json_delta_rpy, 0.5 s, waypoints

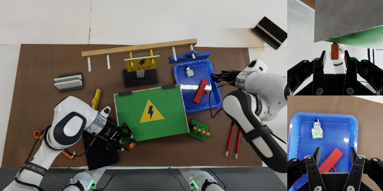R 675 -401 184, 44 12 -89, 25 -97 0, 59. L 315 66 222, -54 -71 -45, 80 -61 0, 45. Camera 454 18 866, 15 -2 -99, 0 -100 2

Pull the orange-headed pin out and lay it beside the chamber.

{"right": {"position": {"x": -30.0, "y": -19.3, "z": 23.4}, "rotation": {"roll": -0.3, "pitch": 0.8, "yaw": 1.6}, "grip": 0.68}, "left": {"position": {"x": -1.7, "y": -4.4, "z": -1.8}, "rotation": {"roll": 0.0, "pitch": -0.6, "yaw": 1.5}, "grip": 0.00}}
